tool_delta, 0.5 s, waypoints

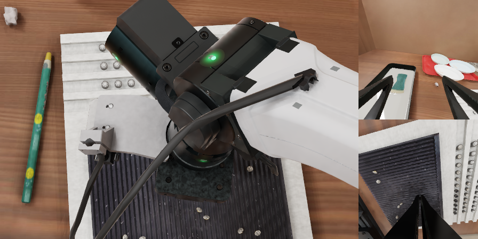R 54 683 189, -8 100 2, 11 -1 99, 5. L -254 552 242, -3 9 100, 99 -11 4, 95. Camera 730, 7 94 33, 100 -7 0

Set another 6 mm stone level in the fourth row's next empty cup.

R502558484502540496497 L500500500500500500500
